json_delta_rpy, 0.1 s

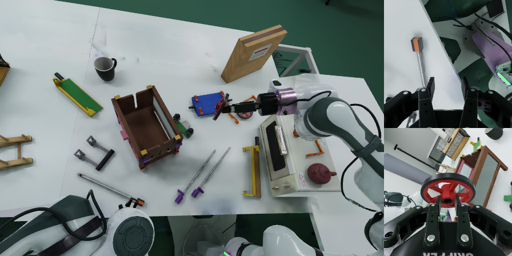R 484 -214 334, -6 95 -30, 54 -22 -81, 29. L 157 107 139, 9 21 -97, -91 40 0, 46. Camera 150 11 868, 43 -18 -89, -2 -98 19

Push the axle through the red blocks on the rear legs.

{"right": {"grip": 0.00}, "left": {"position": {"x": 0.3, "y": 0.2, "z": -0.1}}}
